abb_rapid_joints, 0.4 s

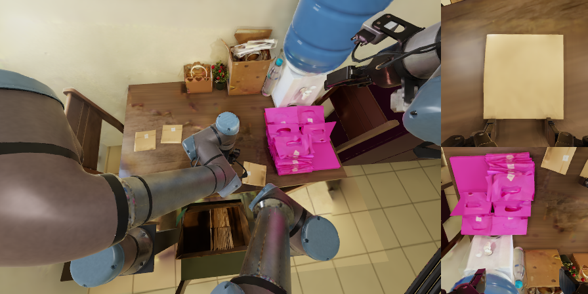R joints 46 -127 110 -95 -71 -40, 372 -367 443, 49 -2 -87, 0 100 -2, 88. L joints 28 -69 120 -140 -90 -47, 351 -69 9, 0 0 -100, 24 97 0, 63. Camera 71 -7 769, 40 -7 -91, -9 -100 3
T_ROB_R: MoveAbsJ [45.5,-127.5,110.0,-94.9,-70.9,-40.2], vmax, fine, tool0;
T_ROB_R: g_MoveTo 87.5;
T_ROB_L: MoveAbsJ [27.7,-69.4,119.7,-140.0,-90.2,-47.3], vmax, fine, tool0;
T_ROB_L: g_MoveTo 62.9;

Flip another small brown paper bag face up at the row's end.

T_ROB_R: g_MoveTo 87.6;
T_ROB_L: MoveAbsJ [24.7,-72.3,124.3,-141.6,-90.2,-49.7], vmax, fine, tool0;
T_ROB_L: g_MoveTo 61.9;
